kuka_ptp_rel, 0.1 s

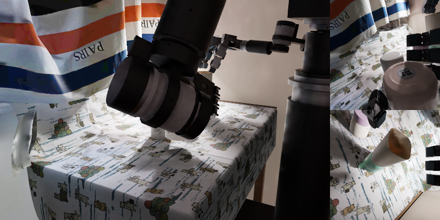R joints 70 -96 -94 -117 -97 38 90, 375 -289 211, 17 28 -95, -55 82 14, 114, tips -110 -42 144, -160 -172 131, -135 -194 130, -108 -212 123. L joints -84 -52 -72 104 -89 -62 -27, 340 104 109, 95 -6 -30, 0 -98 20, 63, tips -106 53 140, -135 145 132, -97 148 135, -71 164 128. Camera -87 921 377, 47 -84 -26, -87 -49 0

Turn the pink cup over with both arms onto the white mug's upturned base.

L: PTP_REL {A1 0.30, A2 1.63, A3 -0.70, A4 4.89, A5 0.81, A6 -0.15, A7 -4.84}
L: GRIP(61.1)
